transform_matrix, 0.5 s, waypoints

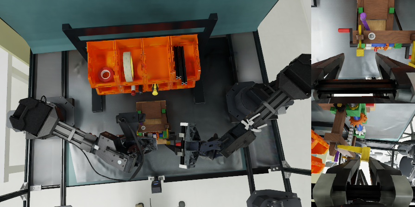R -172 -63 253, 17 70 -69, -99 12 -12, 13. L -141 60 268, 37 -2 -93, -1 -100 2, 55. Camera -198 -10 1043, 22 -1 -98, -8 -100 0
right matrix: -0.001 -0.986 0.169 -0.172 -0.702 0.121 0.702 -0.063 -0.712 -0.118 -0.692 0.253; gripper: 0.013
left matrix: 0.927 -0.009 0.375 -0.141 0.000 -1.000 -0.023 0.060 0.375 0.021 -0.927 0.268; gripper: 0.055

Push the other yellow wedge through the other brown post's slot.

right matrix: -0.001 -0.986 0.169 -0.167 -0.702 0.121 0.702 -0.062 -0.712 -0.118 -0.692 0.253; gripper: 0.000
left matrix: 0.927 -0.006 0.375 -0.142 0.004 -1.000 -0.027 0.060 0.375 0.026 -0.926 0.268; gripper: 0.056
